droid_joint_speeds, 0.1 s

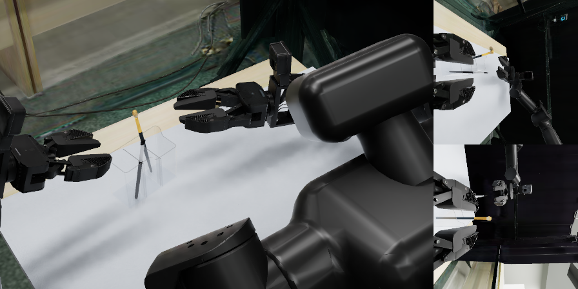R joints 120 -141 -90 -63 -80 -36 48, 562 -44 138, 29 95 10, 96 -29 -2, 30. L joints -50 49 -43 -76 41 5 -75, 523 149 169, 5 -94 -33, -100 -3 -5, 29. Camera -332 479 1009, 61 -41 -68, -56 -83 0

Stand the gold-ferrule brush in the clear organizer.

[0.00, 0.07, 0.00, -0.06, -0.01, 0.00, 0.01, 0.63, 0.00, 0.00, 0.00, 0.00, 0.00, 0.00, 0.00, 0.63]
